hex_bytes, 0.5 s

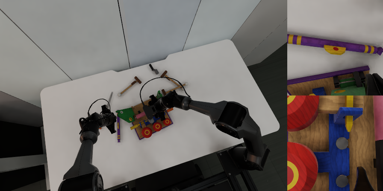R 48 859 186, -36 93 -1, -44 -16 89, 46. L -156 822 138, 19 95 24, -38 -15 91, 0. Camera 916, 0 95 31, 100 0 0

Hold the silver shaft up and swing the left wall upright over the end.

8027F98578008008008C8800800800800800800FFF
